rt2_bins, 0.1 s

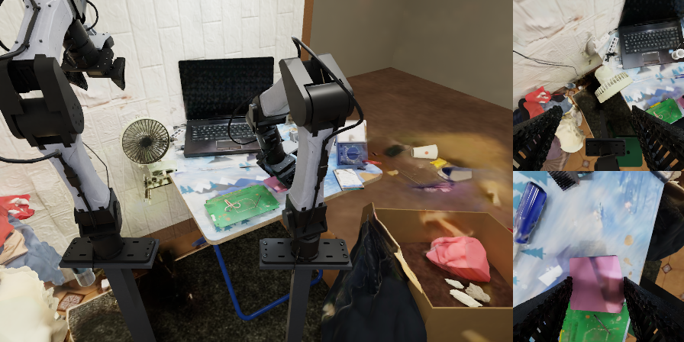R 244 -187 46, 15 -25 -96, -80 -60 3, 70. L 275 270 317, 47 0 -88, 0 -100 0, 94. Camera -518 -122 625, 81 1 -59, 1 -100 0

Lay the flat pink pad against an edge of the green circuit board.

0 125 127 123 128 129 125 76 128 128 128 128 128 128 0
